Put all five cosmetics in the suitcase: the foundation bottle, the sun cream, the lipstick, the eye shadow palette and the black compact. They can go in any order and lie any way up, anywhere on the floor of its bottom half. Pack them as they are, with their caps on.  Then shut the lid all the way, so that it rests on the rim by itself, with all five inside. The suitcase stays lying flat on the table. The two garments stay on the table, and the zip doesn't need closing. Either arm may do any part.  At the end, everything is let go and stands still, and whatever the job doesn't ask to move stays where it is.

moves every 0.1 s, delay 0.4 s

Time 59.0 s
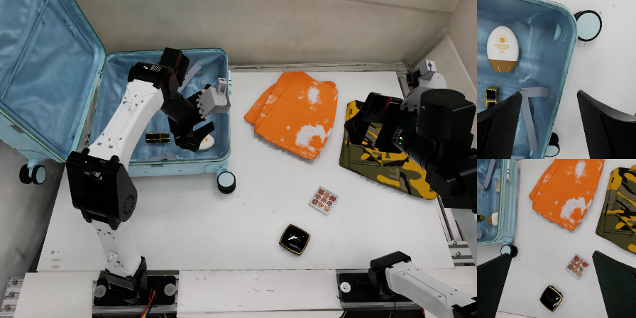C560 R563650358478544587595531509095 L469693380541591510527499404067

L533509485503479496506
L534510483503478496509
L534510482504477496509
L533510483504478497507
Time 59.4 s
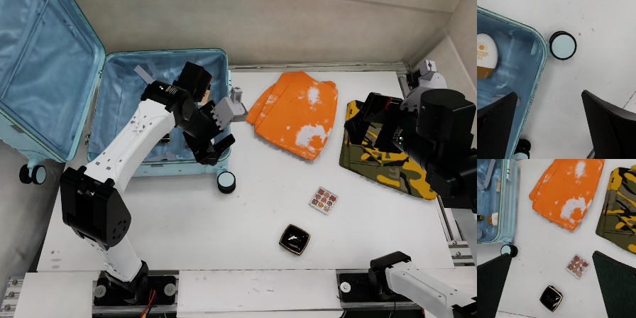C560 R563650358478544587595531509095 L479693370540590518541500409080

L534510481504478496500
L534510482504477496500
L532512481504477496500
L533513479504478496500
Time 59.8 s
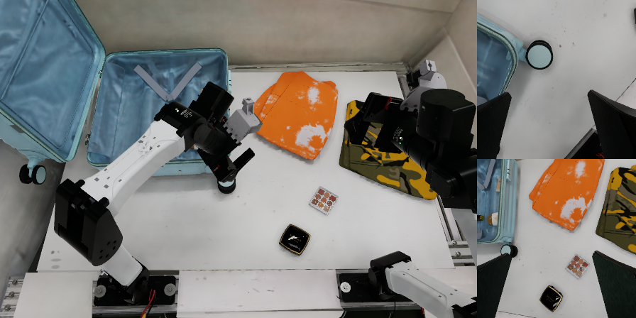C560 R563650358478544587595531509095 L488694360538589524554500416091

L533514479505478496500
L533514478505478496500
L525511488505482496500
L525514488504483497500
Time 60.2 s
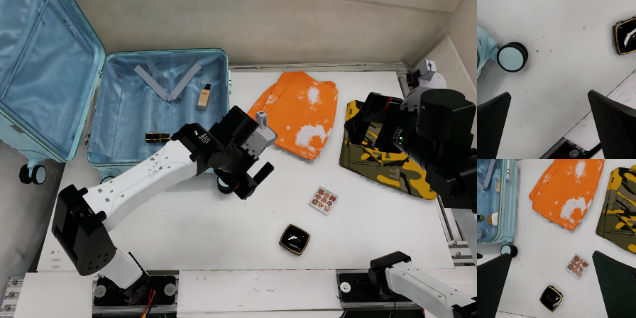C560 R563650358478544587595531509095 L498696350534589530565500424092

L526519487503485498500
L530523480503485499500
L528523483503489499500
L529523485503490498500
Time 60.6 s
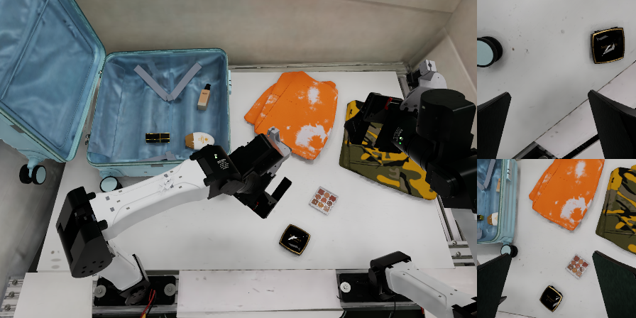C560 R563650358478544587595531509095 L506697341532588536573501432092

L530522487504491497500
L535526482504493498500
L531523485503495498500
L532527489503495498500
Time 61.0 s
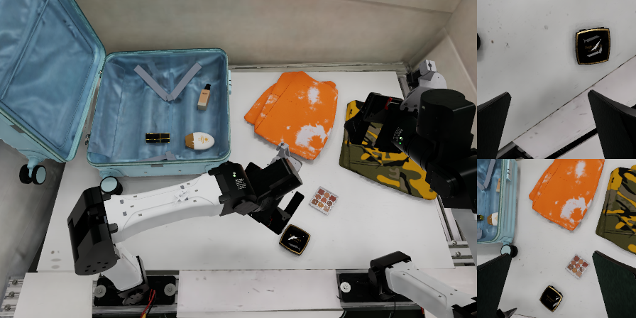C560 R563650358478544587595531509095 L512701332529588539579501439092

L534528495504494496500
L537532495505494495500
L534529495504496496500
L529528501504496496500
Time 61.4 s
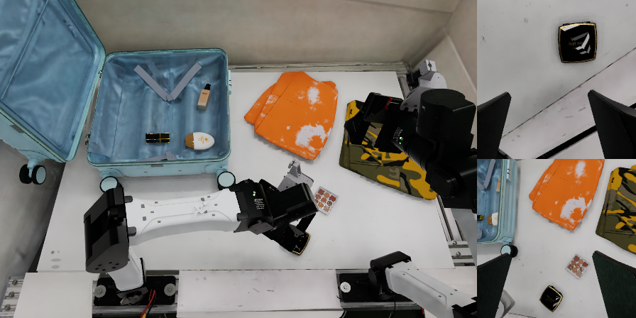C560 R563650358478544587595531509095 L518707325526588539580502440092

L523525508504496495500
L522524511505496495500
L519525510504497496500
L514526510504497498500
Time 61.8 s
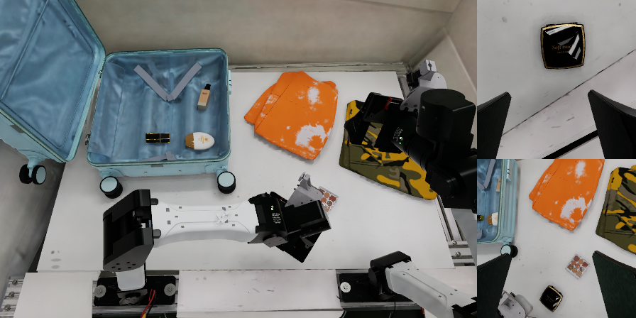C560 R563650358478544587595531509095 L524714321525588540581503442092

L510526509503497499500
L507525509503497500500
L506526508503497500500
L505526508503497501500
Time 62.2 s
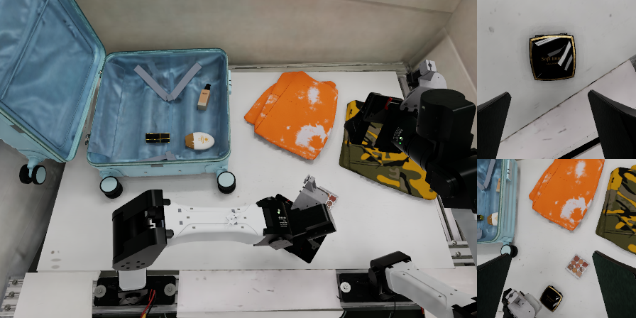C560 R563650358478544587595531509095 L529718322528587541582500442092

L505527507503497501500
L503524507503497501500
L502521507503497501500
L501518507503497501500
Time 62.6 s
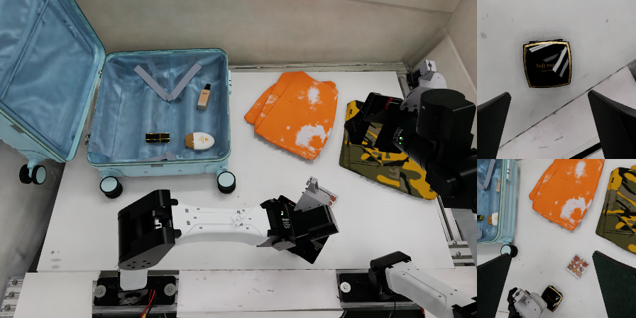C560 R563650358478544587595531509095 L531721322529586541582499442092

L501517507503497501500
L501517507503497501500
L501517507503497501500
L500516506503497501500
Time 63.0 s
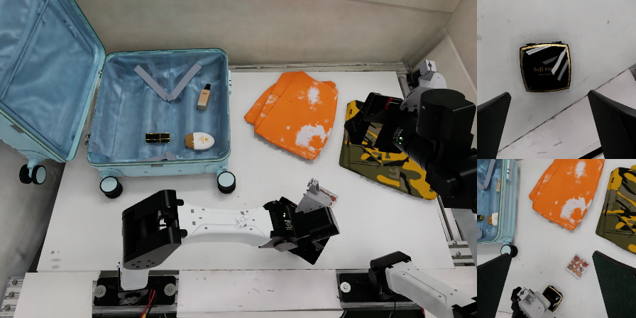C560 R563650358478544587595531509095 L532723323529587541582500442092

L499510504
L501502503
L502497502
L501497500
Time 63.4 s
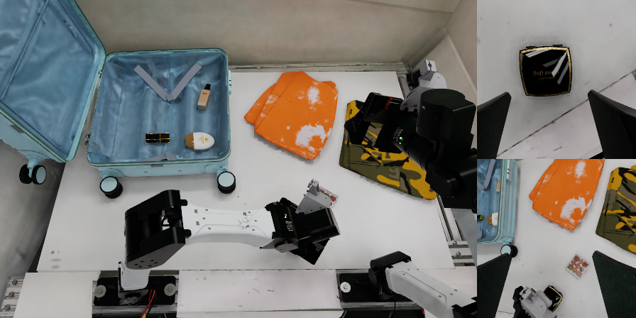C560 R563650358478544587595531509095 L533725323529586542582500443092

L500498499
L500498499
hold
L500498499
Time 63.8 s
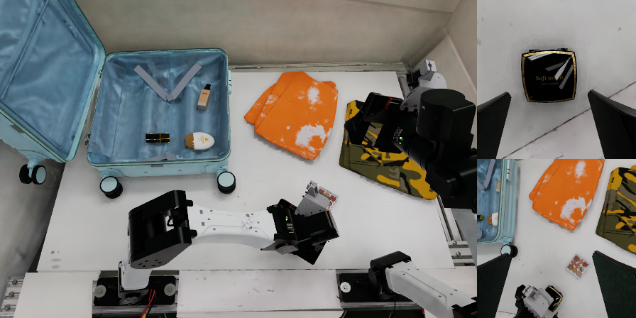C560 R563650358478544587595531509095 L532728324527585544583502445092

hold
hold
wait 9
L501498500
L501498500
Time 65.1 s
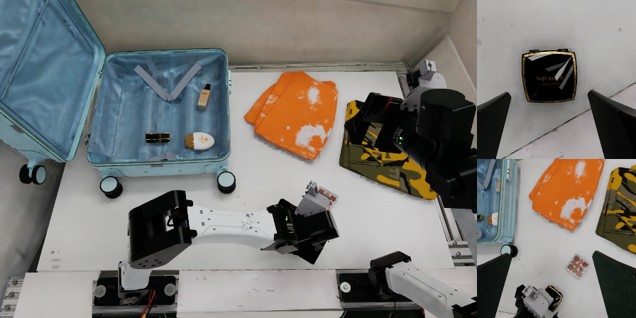C560 R563650358478544587595531509095 L532728324527585544583502445092

L503505502500499499500
L505512505500498499500
L506518507
L507524509
L506526509
L503525508
L501520505
L500516504
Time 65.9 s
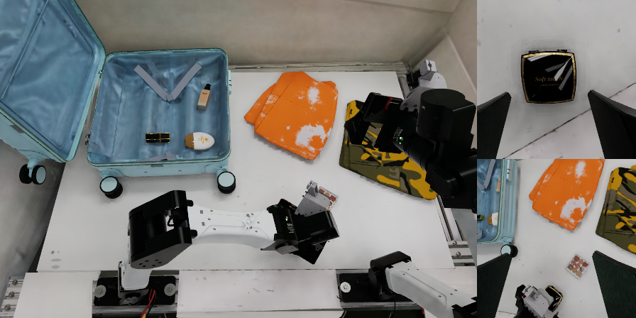C560 R563650358478544587595531509095 L533728324527585544583502445092

L499515503
L498516503
L497516503
L497516503
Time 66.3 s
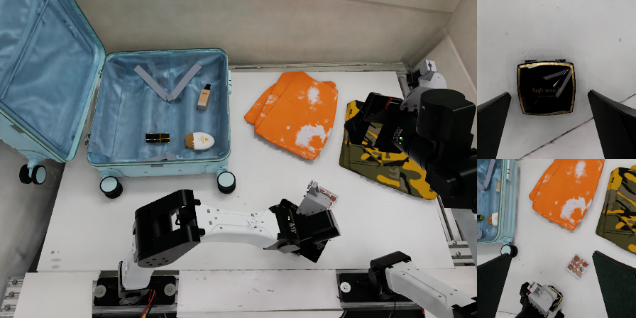C560 R563650358478544587595531509095 L535731326528585545584501446092

L496515502499499502460
L497511501499500502460
L499504500499500501460
L500502499499500500460
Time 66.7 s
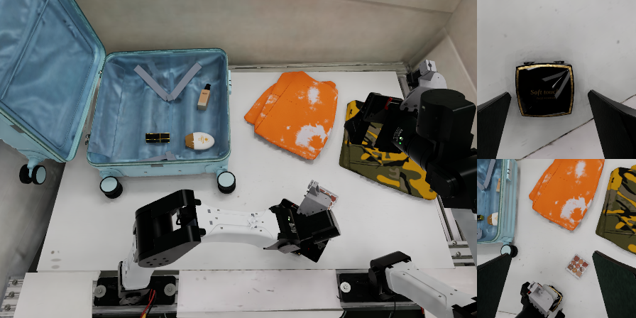C560 R563650358478544587595531509095 L535731326529585545584500446092

L500502499499500500460
L500502499499500500460
L498490497
L497477495
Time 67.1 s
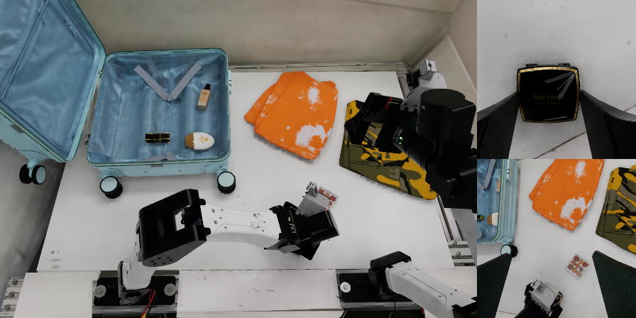C560 R563650358478544587595531509095 L534734327527585545585502447070

L494456491
L492434487
L495436488
L500444492501500496490
L500463492501500496490
L498478492
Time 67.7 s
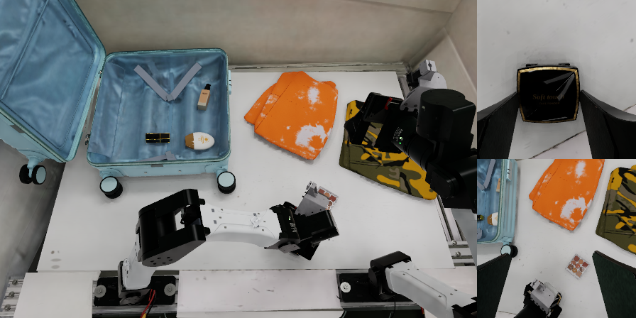C560 R563650358478544587595531509095 L533733327524586544585504447070

L500481492
L502480493
L504480494501501497490
L505480498502500496490
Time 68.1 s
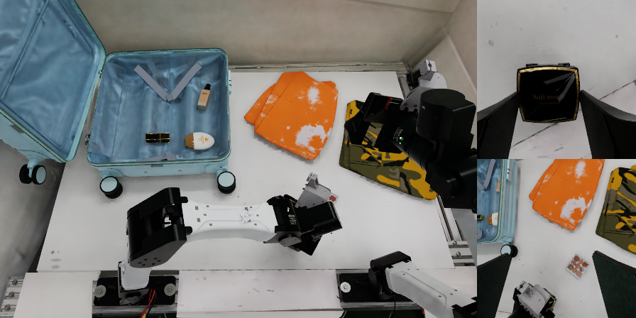C560 R563650358478544587595531509095 L532723326525586544585502447070

L504485501502500496490
L501493502
L499501503
L499505502
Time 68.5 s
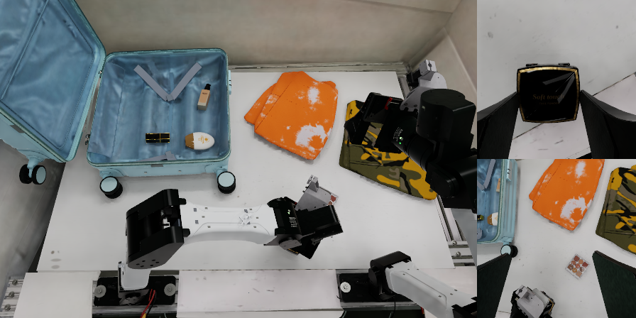C560 R563650358478544587595531509095 L531722324523587543584504447070

L499506502
L499506502
L499506502
L499505501
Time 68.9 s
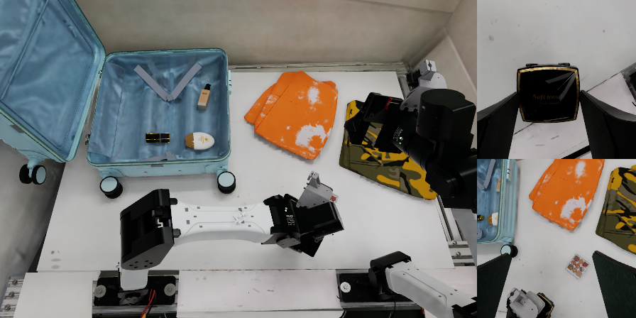C560 R563650358478544587595531509095 L533716324528586544584500447070

L499506501
L499505501
L499506500
L499505500
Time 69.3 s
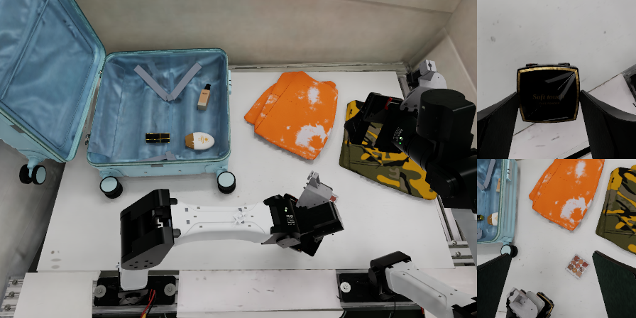C560 R563650358478544587595531509095 L532716324527585545585501447070

L499505500
L499504500
L499503500
hold
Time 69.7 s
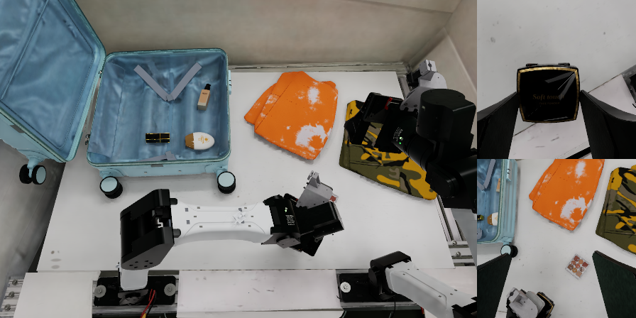C560 R563650358478544587595531509095 L533716324528585545585500447070

hold
hold
hold
L497487505500499501490
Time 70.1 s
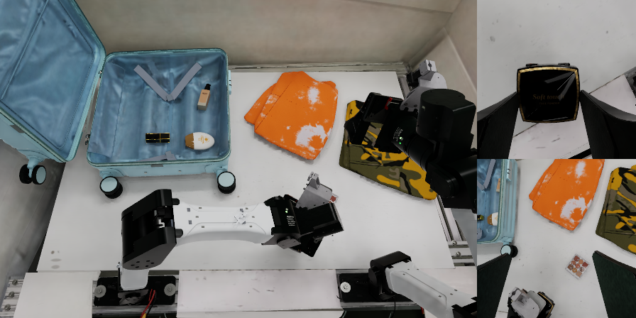C560 R563650358478544587595531509095 L532718324527585545585501447070

L494476509500498501490
L485461523500496501490
L479447535500495499490
L471442549500493498490
L466438553500493496490
L470443545500495495490
L474452537500497495490
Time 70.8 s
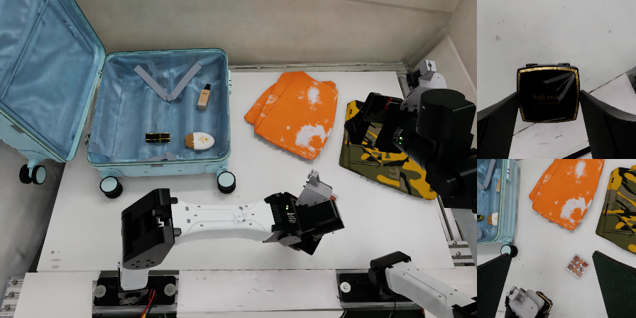C560 R563650358478544587595531509095 L531716325525586545585503447070

L478460531500499496490
L479465530500499495490
L479464532501498494490
L479462534502498493490
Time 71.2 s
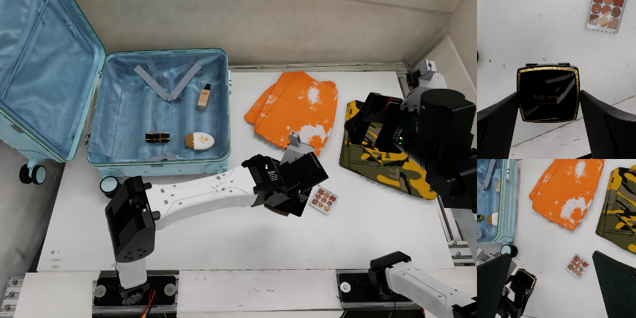C560 R563650358478544587595531509095 L522702344520584550591503458070

L480460535503498492490
L480461535504499492490
L480462535504499492490
L480464536504498492490
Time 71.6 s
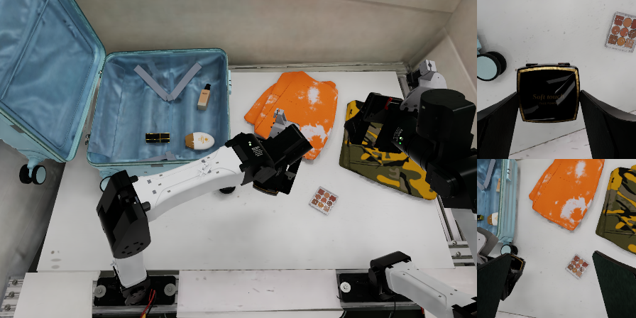C560 R563650358478544587595531509095 L515697355518584551593504462070

L482464537505497492490
L482466538505496492490
L481471538505496493490
L481476539505495493490
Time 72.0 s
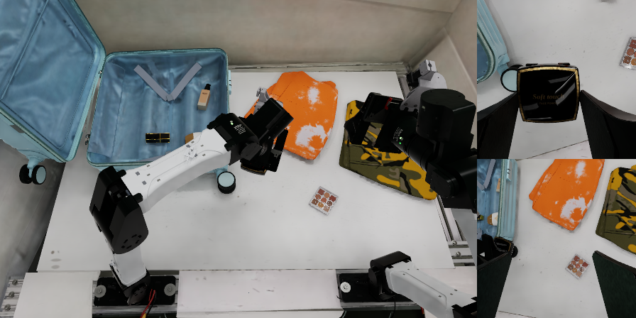C560 R563650358478544587595531509095 L507692367516583554595503467070

L481481540505495494490
L481485541504495494490
L482486542505496494490
L481485543505496494490
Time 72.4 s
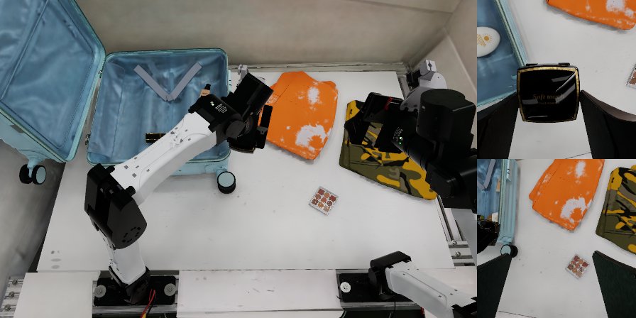C560 R563650358478544587595531509095 L499686379514579559597501475070

L481487542506496494490
L481489542506497494490
L480492541506497495490
L479495541505498495490
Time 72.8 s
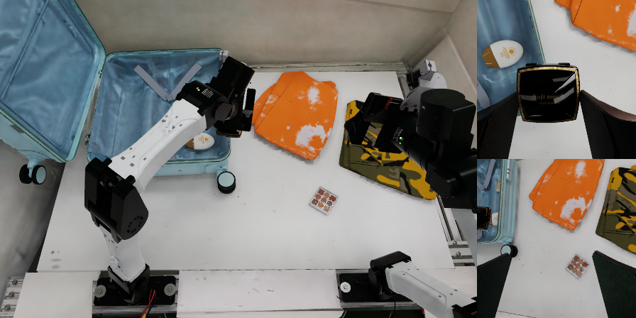C560 R563650358478544587595531509095 L491686389510579561598502482070

L479498541505498495490
L479499540505499495490
L480504537504500495490
L481507536504501495490
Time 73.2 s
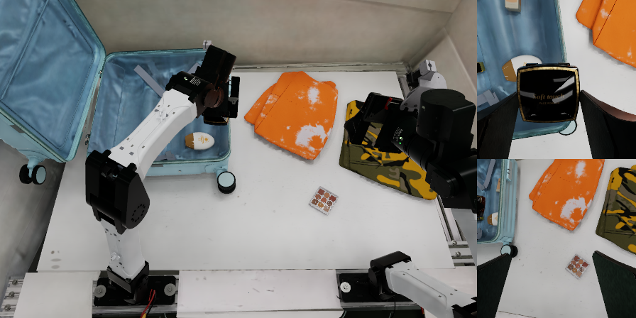C560 R563650358478544587595531509095 L480688401504577563600502491070

L482509534504502495490
L484514532503504496490
L486520529502505496490
L487527526500506497490
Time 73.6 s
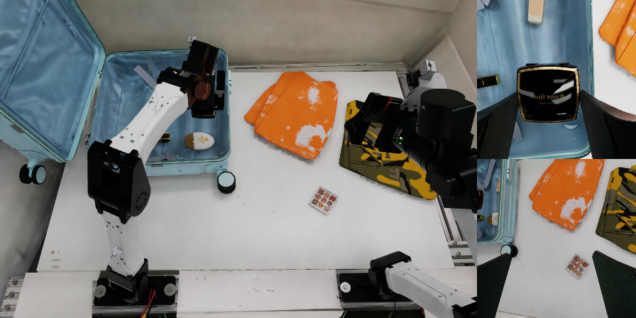C560 R563650358478544587595531509095 L471694411500578563600503496070

L490534522498507497490
L493537519496509497490
L495535516496510497490
L499524513498509497490
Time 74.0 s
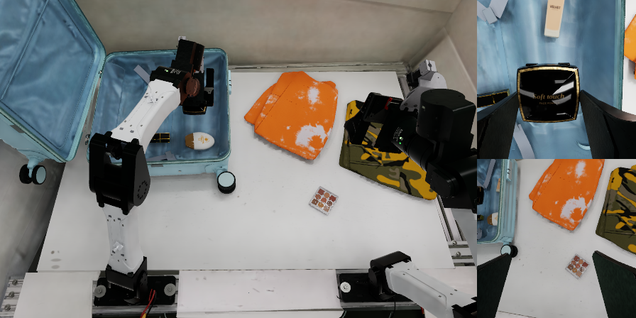C560 R563650358478544587595531509095 L463701419500578563600503496070

L502518511499509496490
L504512510499509496490
L505511510499509496490
L504512509498509496490
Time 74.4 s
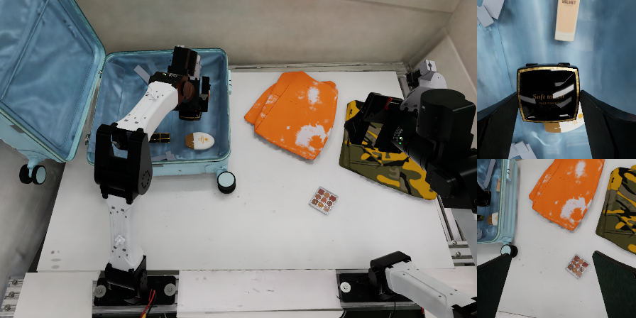C560 R563650358478544587595531509095 L459712423501582558600504493070

L504507510499508496490
L504499511501507495490
L505493512502506495490
L505493511502505495490
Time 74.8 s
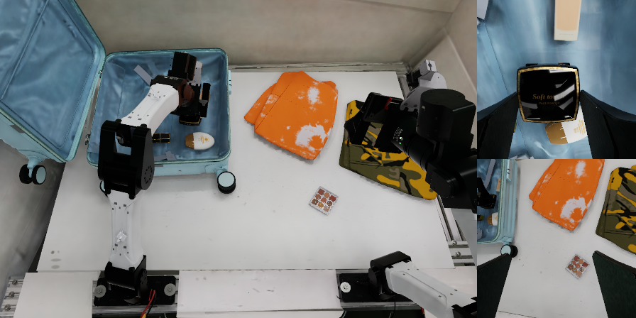C560 R563650358478544587595531509095 L458720424503584554599505486070

L505496511502505495490
L504498509501505496490
L504498508500504495490
L504498507500503495490
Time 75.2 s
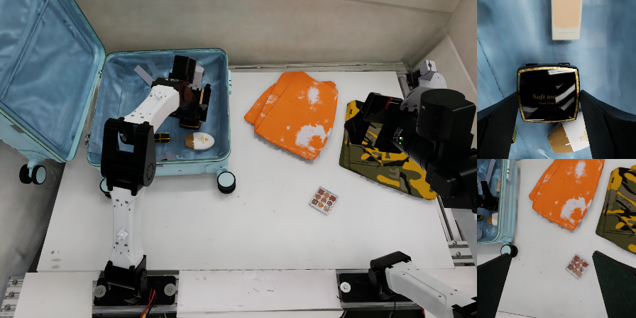C560 R563650358478544587595531509095 L458726424506586550598505481070

L503498505500503495490
L503498503500502495490
L503498503500502495517
L503498503500502495517
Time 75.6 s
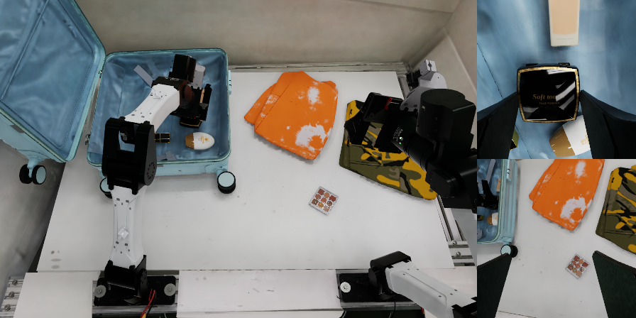C560 R563650358478544587595531509095 L458726426507586551597505478070

L503498503500502496516
L503497503500501497500
L503494503
L503493503
